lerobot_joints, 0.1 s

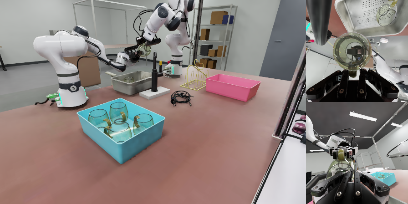R joints -23 -82 116 -88 -28 73 123, 32 -9 291, 83 -39 39, -34 -92 -20, 9. L joints -31 17 -39 -105 -36 83 -61, 14 23 349, -82 19 -55, -14 -98 -13, 27. Camera 990 -823 429, -64 65 -40, 71 70 1
{"right_j1.pos": -23.1, "right_j2.pos": -81.7, "right_j3.pos": 115.6, "right_j4.pos": -87.8, "right_j5.pos": -28.3, "right_j6.pos": 72.8, "right_j7.pos": 123.5, "right_grip.pos": 10, "left_j1.pos": -31.5, "left_j2.pos": 16.8, "left_j3.pos": -39.4, "left_j4.pos": -104.7, "left_j5.pos": -36.1, "left_j6.pos": 83.3, "left_j7.pos": -60.9, "left_grip.pos": 31}

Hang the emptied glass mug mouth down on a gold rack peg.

{"right_j1.pos": -23.1, "right_j2.pos": -81.7, "right_j3.pos": 115.7, "right_j4.pos": -87.8, "right_j5.pos": -28.3, "right_j6.pos": 72.6, "right_j7.pos": 123.5, "right_grip.pos": 0, "left_j1.pos": -31.7, "left_j2.pos": 16.5, "left_j3.pos": -38.7, "left_j4.pos": -104.8, "left_j5.pos": -36.3, "left_j6.pos": 83.3, "left_j7.pos": -60.8, "left_grip.pos": 0}
